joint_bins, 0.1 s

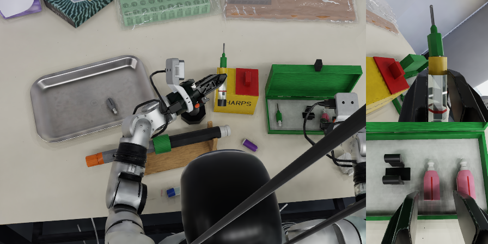R joints -25 -54 -2 16 54 53 0, 339 -344 29, 67 -10 -73, -14 -99 1, 35. L joints -58 15 -12 28 -74 42 -20, 397 -63 186, 45 -89 6, -58 -24 77, 18. Camera -104 74 908, 48 -5 -87, -11 -99 0

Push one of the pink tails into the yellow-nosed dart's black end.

126 129 130 131 126 126 130 114 128 128 128 128 128 128 128 0
